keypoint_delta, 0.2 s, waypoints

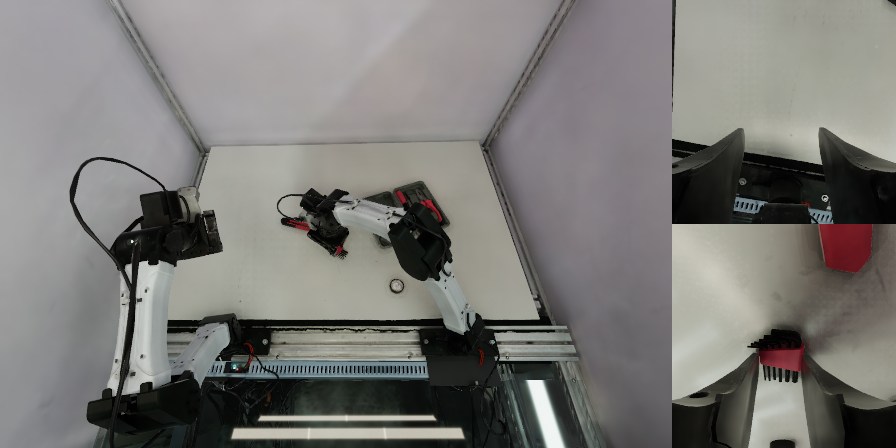R -24 837 401, -13 99 8, 56 1 83, 34. L -342 643 318, -11 82 56, 98 0 20, 60. Camera 851, -2 86 51, 100 3 0

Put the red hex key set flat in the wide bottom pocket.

R503481501522500527482499470 L500500500504499501495499499
